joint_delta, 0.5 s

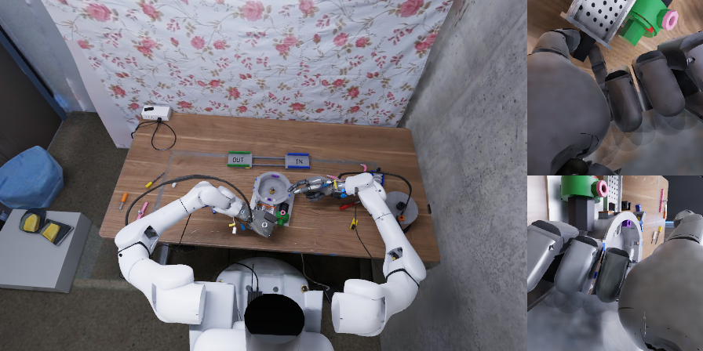R joints -30 -51 -31 -90 35 -28 56, 487 -98 160, -57 81 -15, -54 -22 81, 62, tips -66 -128 230, -64 -204 232, -21 -142 134, -1 -145 130, 17 -145 120. L joints 16 50 57 -113 87 -60 11, 365 20 55, 50 -9 -86, -17 -99 0, 12, tips -72 156 213, -73 178 214, -35 150 115, -15 151 116, 7 157 113. Camera -93 26 1264, 51 0 -86, 5 -100 2

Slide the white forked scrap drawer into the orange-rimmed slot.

R500500500500500500500503t500500500i500501500 L479480510534515494519488t500500500
